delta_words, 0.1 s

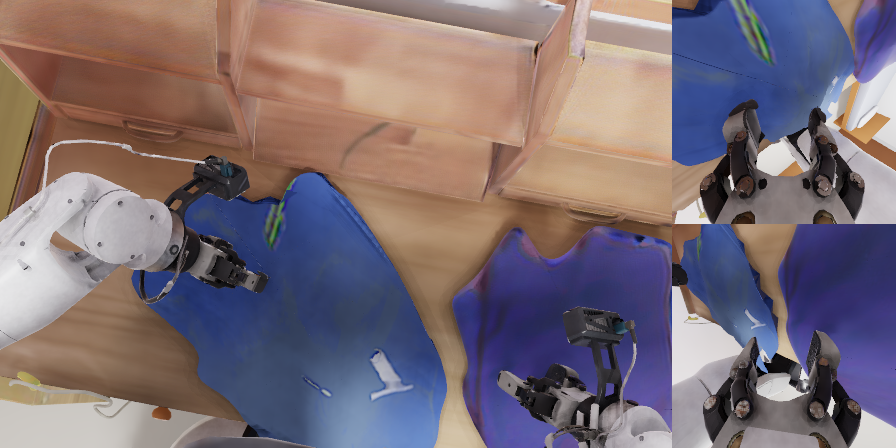R 237 1049 12, -45 80 39, 86 51 -5, 69. L -124 1060 148, 52 84 -12, 75 -52 -41, 63. Camera 1165, 0 98 20, 100 0 0

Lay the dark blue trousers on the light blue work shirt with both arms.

R right 46 up 1 away 7 tipaway 1 cw 2 open 6 L right 70 up 4 near 29 tipnear 3 ccw 3 tipright 2 open 4
